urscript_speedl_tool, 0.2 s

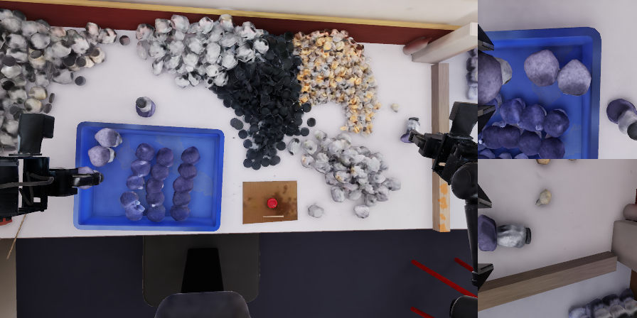R 637 747 49, 32 88 35, 95 -28 -15, 58. L -282 696 -59, 19 98 -1, 98 -19 -5, 58. Camera 854, 12 99 -2, 99 -12 0

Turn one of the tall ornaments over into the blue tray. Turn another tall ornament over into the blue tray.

speedl(in_tool([-0.002, 0.006, 0.111, -0.02, -0.09, -0.04]), a=5) # right
rq_move(120) # right
speedl(in_tool([0.000, 0.032, 0.101, 0.44, 0.03, 0.02]), a=5) # left
rq_move(142) # left
